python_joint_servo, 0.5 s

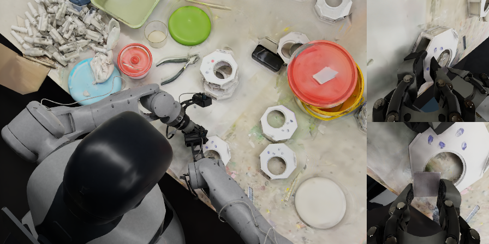R joints -16 -49 -17 -115 -25 28 58, 287 -88 50, 14 15 -98, 82 -57 3, 40. L joints 77 -79 -60 -92 26 22 -57, 351 -23 45, 18 -69 -70, 7 -70 71, 5. Camera 96 -185 1858, 13 14 -98, 71 -70 0
right.servo_j([-0.273, -0.863, -0.299, -2.004, -0.439, 0.493, 1.021])
right.gripper.move(0.040)
left.servo_j([1.339, -1.374, -1.047, -1.600, 0.451, 0.389, -0.986])
left.gripper.move(0.005)

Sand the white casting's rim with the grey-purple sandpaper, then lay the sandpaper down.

right.servo_j([-0.269, -0.859, -0.299, -1.990, -0.433, 0.472, 1.024])
right.gripper.move(0.034)
left.servo_j([1.342, -1.374, -1.042, -1.587, 0.457, 0.393, -0.986])
left.gripper.move(0.007)
